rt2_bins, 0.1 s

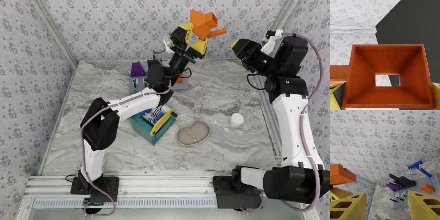R 395 -255 412, 85 50 -19, 18 -61 -77, 42. L 398 -106 476, 52 -52 67, -30 62 72, 82. Camera -112 -3 855, 50 1 -86, 0 -100 -1

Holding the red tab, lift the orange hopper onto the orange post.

0 128 128 128 128 127 128 145 126 127 128 126 128 128 143
